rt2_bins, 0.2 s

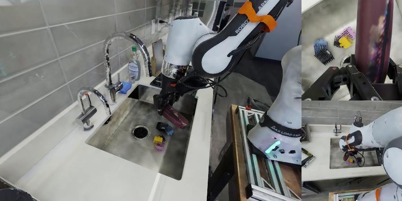R 433 107 288, 5 5 -100, 49 87 7, 49. Camera 337 568 688, 26 -75 -60, -93 -37 5

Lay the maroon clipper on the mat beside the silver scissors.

0 129 111 126 128 130 131 231
